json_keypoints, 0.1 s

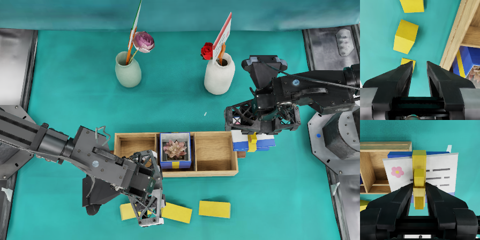R -13 -184 156, 0 0 -100, 0 -100 0, 16. L -150 37 112, -5 -23 -97, 99 11 -8, 17. Camera -222 0 827, 33 -2 -94, -1 -100 2
{"right": {"points": [-12.9, -184.2, 276.3, -13.0, -165.8, 156.4, -13.0, -201.4, 156.2]}, "left": {"points": [-143.5, 64.8, 228.1, -131.4, 39.3, 110.1, -168.2, 35.2, 113.0]}}

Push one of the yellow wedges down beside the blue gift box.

{"right": {"points": [-12.8, -184.3, 276.3, -13.0, -173.6, 156.3, -13.0, -193.6, 156.2]}, "left": {"points": [-167.1, 69.0, 199.9, -156.1, 35.2, 83.8, -192.8, 42.4, 84.2]}}
